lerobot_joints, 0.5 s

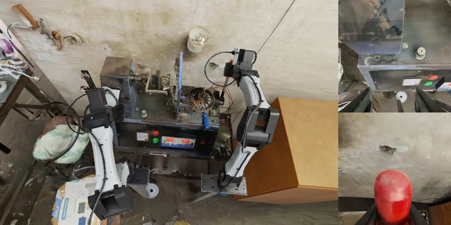R joints -2 109 93 -24 -2 1, 543 -244 533, 76 1 -64, -2 -100 -3, 28. L joints 21 52 56 -57 13 16, 239 280 546, 63 0 -78, 0 -100 0, 43. Camera -150 33 1266, 48 2 -88, 8 -100 2
{"right_j1.pos": -2.4, "right_j2.pos": 109.2, "right_j3.pos": 92.6, "right_j4.pos": -23.7, "right_j5.pos": -2.3, "right_j6.pos": 0.7, "right_grip.pos": 28, "left_j1.pos": 20.8, "left_j2.pos": 52.1, "left_j3.pos": 55.7, "left_j4.pos": -56.7, "left_j5.pos": 13.0, "left_j6.pos": 16.5, "left_grip.pos": 44}

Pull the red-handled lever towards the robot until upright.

{"right_j1.pos": -2.9, "right_j2.pos": 85.6, "right_j3.pos": 55.4, "right_j4.pos": 11.9, "right_j5.pos": -2.4, "right_j6.pos": -0.6, "right_grip.pos": 21, "left_j1.pos": 20.8, "left_j2.pos": 52.1, "left_j3.pos": 55.7, "left_j4.pos": -56.7, "left_j5.pos": 13.0, "left_j6.pos": 16.5, "left_grip.pos": 44}
